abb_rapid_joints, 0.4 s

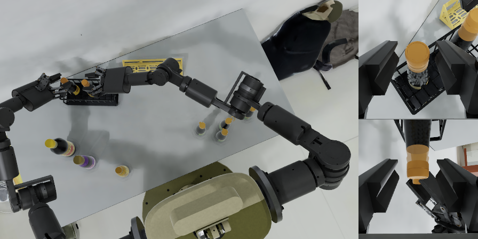R joints -29 112 52 -26 60 37 136, 609 205 205, 42 74 -52, -87 50 1, 40. L joints -138 -72 113 -71 -61 78 42, 653 291 205, 35 -61 -71, -87 -50 0, 39. Camera 121 34 1503, 17 -7 -98, -39 -92 0
T_ROB_R: MoveAbsJ [-28.9,111.7,51.6,-26.0,60.0,36.7,136.4], vmax, fine, tool0;
T_ROB_R: g_MoveTo 40.1;
T_ROB_L: MoveAbsJ [-138.3,-72.1,112.7,-70.9,-61.3,78.1,41.8], vmax, fine, tool0;
T_ROB_L: g_MoveTo 39.1;

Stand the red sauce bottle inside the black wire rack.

T_ROB_R: MoveAbsJ [-28.8,111.0,50.5,-27.9,59.7,37.4,138.5], vmax, fine, tool0;
T_ROB_R: g_MoveTo 44.0;
T_ROB_L: MoveAbsJ [-138.6,-71.9,112.5,-71.2,-61.4,78.6,41.5], vmax, fine, tool0;
T_ROB_L: g_MoveTo 43.5;
